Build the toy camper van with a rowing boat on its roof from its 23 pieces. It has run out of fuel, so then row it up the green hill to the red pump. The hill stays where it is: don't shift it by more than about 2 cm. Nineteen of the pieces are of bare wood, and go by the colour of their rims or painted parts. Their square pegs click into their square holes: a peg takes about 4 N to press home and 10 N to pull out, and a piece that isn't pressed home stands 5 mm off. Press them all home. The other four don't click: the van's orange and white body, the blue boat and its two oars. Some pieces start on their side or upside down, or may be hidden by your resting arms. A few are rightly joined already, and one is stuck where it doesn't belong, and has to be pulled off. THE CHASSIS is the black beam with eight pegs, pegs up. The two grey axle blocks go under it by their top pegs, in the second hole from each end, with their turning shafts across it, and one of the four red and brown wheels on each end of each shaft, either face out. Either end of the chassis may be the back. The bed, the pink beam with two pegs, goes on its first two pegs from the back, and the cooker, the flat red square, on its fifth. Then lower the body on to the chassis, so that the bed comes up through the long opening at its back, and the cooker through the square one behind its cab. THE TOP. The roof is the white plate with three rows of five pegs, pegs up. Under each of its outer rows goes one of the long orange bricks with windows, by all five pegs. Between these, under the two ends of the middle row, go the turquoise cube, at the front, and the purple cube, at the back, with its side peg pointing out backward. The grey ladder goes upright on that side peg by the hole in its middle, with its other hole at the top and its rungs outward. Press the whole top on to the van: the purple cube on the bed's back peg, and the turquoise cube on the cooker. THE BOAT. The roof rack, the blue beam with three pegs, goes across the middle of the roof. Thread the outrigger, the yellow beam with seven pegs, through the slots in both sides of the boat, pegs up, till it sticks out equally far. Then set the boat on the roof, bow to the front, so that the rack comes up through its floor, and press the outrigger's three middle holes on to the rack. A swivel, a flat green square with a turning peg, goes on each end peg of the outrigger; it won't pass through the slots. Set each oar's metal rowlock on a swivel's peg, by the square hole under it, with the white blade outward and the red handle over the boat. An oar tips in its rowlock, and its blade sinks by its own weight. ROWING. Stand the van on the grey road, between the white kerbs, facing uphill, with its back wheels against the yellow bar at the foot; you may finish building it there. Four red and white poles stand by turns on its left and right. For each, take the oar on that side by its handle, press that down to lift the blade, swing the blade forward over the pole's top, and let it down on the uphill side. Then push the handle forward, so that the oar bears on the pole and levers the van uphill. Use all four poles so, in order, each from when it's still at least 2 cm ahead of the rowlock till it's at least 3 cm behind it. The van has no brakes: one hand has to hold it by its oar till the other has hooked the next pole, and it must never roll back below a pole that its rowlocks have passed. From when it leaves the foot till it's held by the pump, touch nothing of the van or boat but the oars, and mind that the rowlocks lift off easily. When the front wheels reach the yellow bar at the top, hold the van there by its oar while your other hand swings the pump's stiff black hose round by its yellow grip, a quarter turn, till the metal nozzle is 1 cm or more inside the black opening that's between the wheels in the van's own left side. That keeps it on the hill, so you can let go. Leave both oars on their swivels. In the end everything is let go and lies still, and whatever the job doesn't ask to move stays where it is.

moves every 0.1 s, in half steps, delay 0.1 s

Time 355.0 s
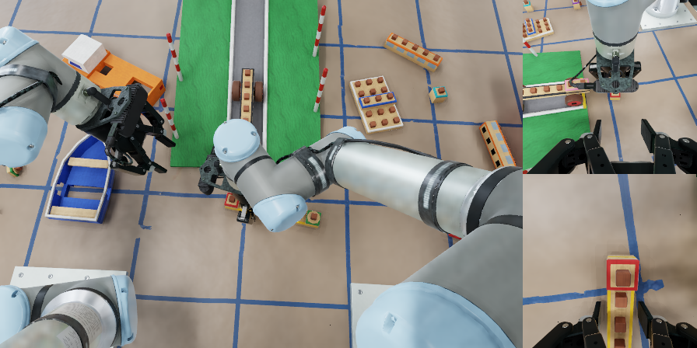C568 R495724319508600495522503598049 L455676328555582488479501402055

R498496501503500508500 L526538492
R498496501502500510500 L527538493
R498494501502500510500 L527538493
R498494501504500512500 L527540493
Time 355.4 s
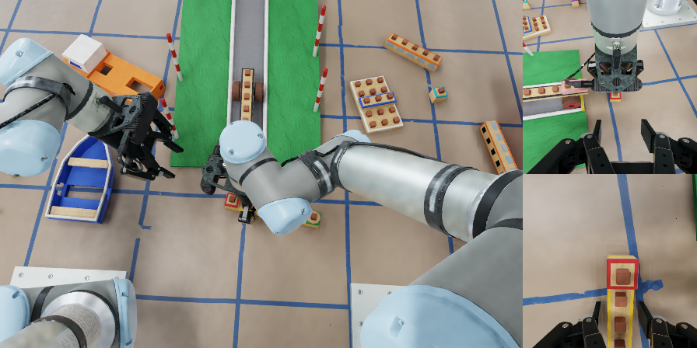C568 R495724319505600496521503598049 L458681327555582488479501402055

R498494501505500514500 L527540493
R498494501505500514500 L529542492
R497494502503500515500 L529542492
R497494502503500515500 L529542492
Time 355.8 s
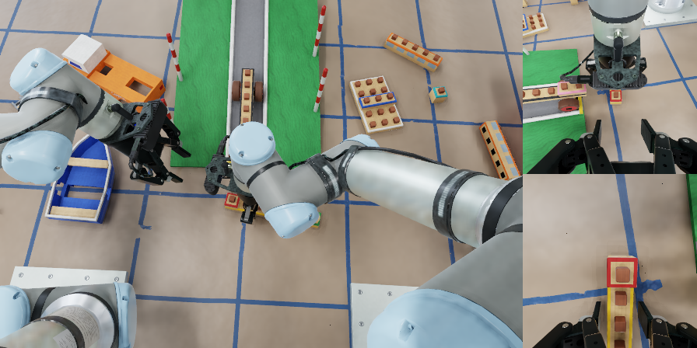C568 R495724319499600498521502598049 L461686327555582488479501402055

R497494502504500512500 L524534493
R498494501505500514500 L524536493
R498494501505500514500 L524536493
R498494501504500517500 L526538492
